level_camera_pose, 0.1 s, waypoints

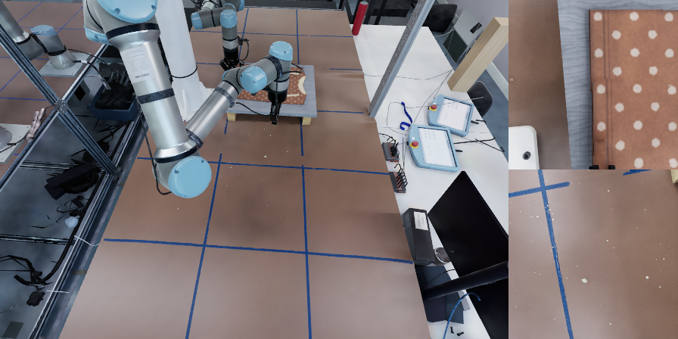R 84 772 792, 0 100 1, 25 0 97, 37. L -121 877 1233, 0 100 0, 99 0 -16, 11. Camera 1002, 0 82 57, 100 0 0
R521693448500600501525500597037 L470719558500600500599500484011

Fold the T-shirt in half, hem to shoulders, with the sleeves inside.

R521693448500600500525500597037 L471712558500600500599500483000
